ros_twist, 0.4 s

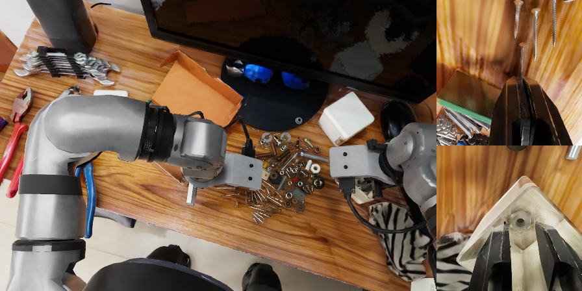R 301 -207 26, -7 7 -100, 97 23 -5, 22. L 229 54 12, 0 0 -100, -99 -17 0, 1. Camera 110 -4 669, 27 8 -96, 28 -96 0

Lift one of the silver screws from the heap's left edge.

right_twist: {linear: {x: -0.002, y: 0.000, z: 0.074}, angular: {x: 0.01, y: -0.01, z: 0.01}}
right_gripper: {position: 0.021}
left_twist: {linear: {x: 0.006, y: -0.004, z: 0.061}, angular: {x: 0.00, y: 0.00, z: 0.00}}
left_gripper: {position: 0.000}
